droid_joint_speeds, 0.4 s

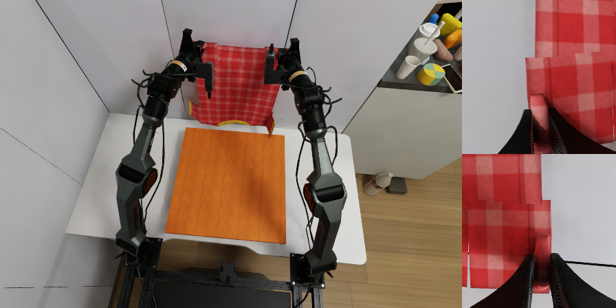R joints 18 115 -139 -3 37 -86, 567 -121 525, 94 29 -18, 18 3 98, 11. L joints -21 116 -144 5 42 85, 564 137 530, 95 -27 -17, -17 1 -98, 12. Camera -104 -17 1090, 47 3 -88, 10 -99 2

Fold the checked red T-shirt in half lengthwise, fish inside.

[0.26, -0.87, 1.08, -0.18, 0.49, 0.44, 1.00, -0.29, -0.89, 1.15, 0.21, 0.45, -0.47, 1.00]
